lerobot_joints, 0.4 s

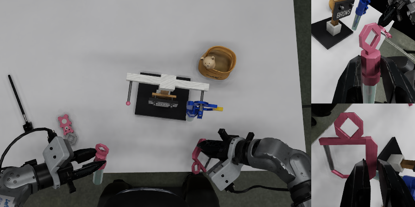R joints -5 -55 19 -6 -27 -44 41, 179 -108 87, 14 70 -70, 58 51 63, 12. L joints 30 53 24 -38 -48 32 -54, 155 120 170, 32 -87 -38, -82 -45 36, 22. Camera 109 0 1028, 18 0 -98, -1 -100 0
{"right_j1.pos": -5.2, "right_j2.pos": -55.0, "right_j3.pos": 18.7, "right_j4.pos": -6.2, "right_j5.pos": -26.8, "right_j6.pos": -44.3, "right_j7.pos": 40.7, "right_grip.pos": 16, "left_j1.pos": 30.0, "left_j2.pos": 53.5, "left_j3.pos": 23.9, "left_j4.pos": -38.5, "left_j5.pos": -48.1, "left_j6.pos": 32.0, "left_j7.pos": -54.4, "left_grip.pos": 28}

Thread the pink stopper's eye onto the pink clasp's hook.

{"right_j1.pos": -1.0, "right_j2.pos": -44.4, "right_j3.pos": 19.8, "right_j4.pos": -1.9, "right_j5.pos": -11.6, "right_j6.pos": -47.7, "right_j7.pos": 32.0, "right_grip.pos": 0, "left_j1.pos": 30.4, "left_j2.pos": 53.5, "left_j3.pos": 24.0, "left_j4.pos": -38.6, "left_j5.pos": -47.9, "left_j6.pos": 31.7, "left_j7.pos": -54.5, "left_grip.pos": 0}
